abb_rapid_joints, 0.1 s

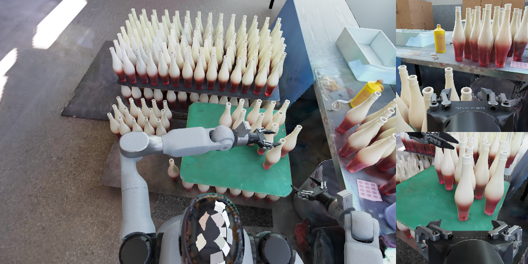R joints -144 50 113 122 58 -29 -45, 301 -457 507, 77 29 -57, 36 -93 2, 102. L joints 146 80 -112 -90 -100 13 -1, 472 -354 606, 20 -92 -34, -98 -21 0, 62. Camera -83 37 1473, 56 -2 -83, -1 -100 2
T_ROB_R: MoveAbsJ [-144.2,50.0,112.5,122.4,57.6,-28.6,-45.5], vmax, fine, tool0;
T_ROB_R: g_MoveTo 101.8;
T_ROB_L: MoveAbsJ [145.6,80.4,-111.8,-89.8,-99.6,13.1,-1.2], vmax, fine, tool0;
T_ROB_L: g_MoveTo 62.0;

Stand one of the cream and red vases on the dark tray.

T_ROB_L: MoveAbsJ [147.4,83.5,-110.8,-86.8,-98.5,11.8,-1.4], vmax, fine, tool0;
T_ROB_L: g_MoveTo 61.5;
